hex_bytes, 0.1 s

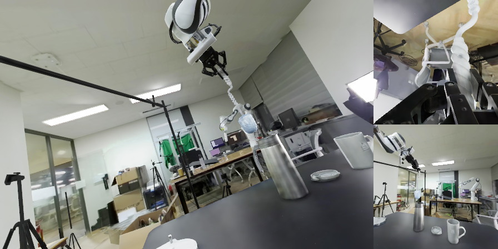R 296 -304 632, 49 75 45, -78 13 62, 23. Camera 263, 8 -21 97, 94 34 0

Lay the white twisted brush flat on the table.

8137D37E880983C810FFF
